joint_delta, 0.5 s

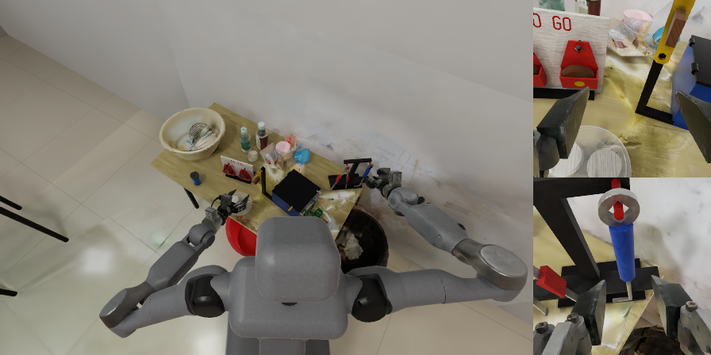R joints -89 -11 34 105 103 -16 13, 558 -422 186, 72 8 -69, 11 -99 -1, 41. L joints 79 -29 -16 -122 -56 6 -6, 473 189 165, 83 -45 -32, -43 -89 14, 72. Camera -101 48 1292, 51 2 -86, 2 -100 -1

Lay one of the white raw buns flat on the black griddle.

R500500500500500500500501 L388440523454357765274501
